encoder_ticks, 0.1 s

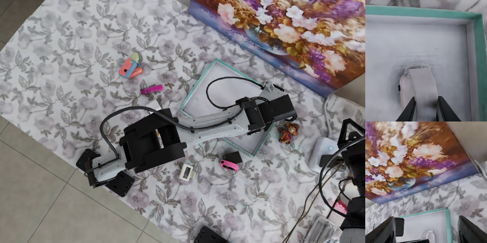R joints -20 88 66 -11 -39 24, 443 -278 250, 83 37 -42, 1 -76 -65, 58. L joints -40 131 102 -32 -12 -37, 445 -97 54, 49 -14 -86, -3 -99 15, 19. Camera 161 21 769, 16 11 -98, 53 -85 -1
1822,3045,2798,1927,1602,2319,58,1595,3541,3207,1684,1912,1624,19

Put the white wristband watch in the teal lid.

1822,3045,2798,1927,1602,2319,58,1595,3542,3208,1684,1912,1624,40
